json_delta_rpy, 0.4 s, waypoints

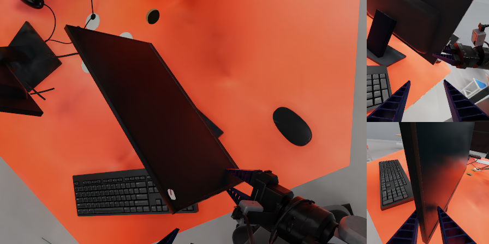R 222 -47 141, 59 77 -24, 81 -57 15, 34. L 110 93 155, 72 -67 -17, -54 -70 47, 62. Camera 233 -282 862, 18 39 -90, -24 -88 -42

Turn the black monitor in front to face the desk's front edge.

{"right": {"position": {"x": -9.6, "y": 36.1, "z": 9.5}, "rotation": {"roll": 1.0, "pitch": -0.8, "yaw": -4.8}, "grip": 0.15}, "left": {"position": {"x": 0.6, "y": 0.1, "z": -0.3}, "rotation": {"roll": 0.0, "pitch": -0.1, "yaw": 0.0}}}
